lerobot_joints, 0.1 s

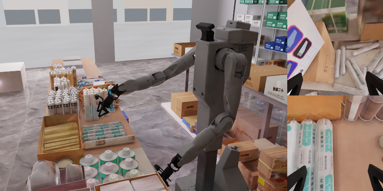R joints -56 -12 49 50 -75 -41 -42, 889 -84 116, 65 -3 -76, -7 -100 -2, 88. L joints 3 5 0 -54 -3 7 -3, 592 302 -298, 77 12 -63, 1 -99 -17, 89. Torso joints -107. Base. Camera 1138 1637 874, -30 -89 -34, -95 32 0
{"right_j1.pos": -56.3, "right_j2.pos": -11.5, "right_j3.pos": 48.9, "right_j4.pos": 50.3, "right_j5.pos": -75.4, "right_j6.pos": -40.8, "right_j7.pos": -41.6, "right_grip.pos": 98, "left_j1.pos": 3.2, "left_j2.pos": 5.3, "left_j3.pos": -0.3, "left_j4.pos": -54.4, "left_j5.pos": -2.8, "left_j6.pos": 7.1, "left_j7.pos": -2.9, "left_grip.pos": 99, "t1.pos": -106.7, "forward.pos": 0.0, "left.pos": 0.0, "turn_left.pos": 0.0}

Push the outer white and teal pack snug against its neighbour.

{"right_j1.pos": -56.7, "right_j2.pos": -12.3, "right_j3.pos": 50.5, "right_j4.pos": 50.3, "right_j5.pos": -76.2, "right_j6.pos": -39.9, "right_j7.pos": -41.7, "right_grip.pos": 100, "left_j1.pos": 3.2, "left_j2.pos": 5.3, "left_j3.pos": -0.3, "left_j4.pos": -54.4, "left_j5.pos": -2.8, "left_j6.pos": 7.1, "left_j7.pos": -2.9, "left_grip.pos": 99, "t1.pos": -106.7, "forward.pos": 0.0, "left.pos": 0.0, "turn_left.pos": 0.0}
